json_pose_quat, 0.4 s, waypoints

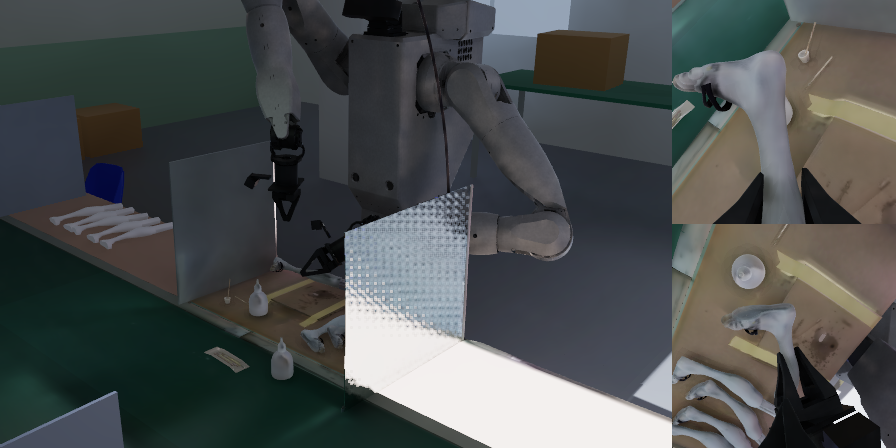R 416 -54 248, -1 -4 -100, -87 -48 3, 0. L 385 -21 95, 65 -57 -50, -76 -54 -37, 23. Camera 1650 1199 868, -71 -62 -34, -66 75 0
{"right": {"position": [0.416, -0.054, 0.248], "rotation": [0.020, 0.861, -0.508, 0.007], "gripper": 0.000}, "left": {"position": [0.385, -0.021, 0.095], "rotation": [0.066, 0.725, -0.476, 0.493], "gripper": 0.023}}

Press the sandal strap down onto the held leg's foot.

{"right": {"position": [0.419, -0.045, 0.228], "rotation": [0.027, 0.862, -0.507, 0.003]}, "left": {"position": [0.383, -0.029, 0.108], "rotation": [0.068, 0.711, -0.492, 0.497], "gripper": 0.000}}
